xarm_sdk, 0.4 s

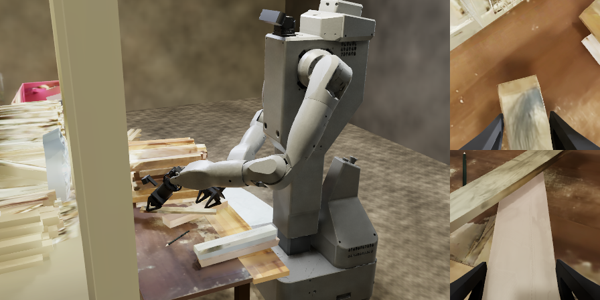R 425 -82 42, 80 29 -52, 35 -94 1, 62. L 654 -79 70, 51 -39 -77, -60 -80 0, 43. Camera 946 1710 979, -31 -89 -34, -94 33 0
right.set_servo_cartesian([424.8, -82.4, 41.8, 179.2, -58.4, 21.2])
right.set_gripper_position(581)
left.set_servo_cartesian([653.8, -79.0, 69.9, 179.8, -40.0, -36.9])
left.set_gripper_position(404)

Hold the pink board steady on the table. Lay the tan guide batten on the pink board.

right.set_servo_cartesian([423.1, -81.1, 40.2, 179.7, -57.3, 21.0])
right.set_gripper_position(194)
left.set_servo_cartesian([657.4, -76.1, 53.0, 179.9, -39.9, -36.8])
left.set_gripper_position(0)
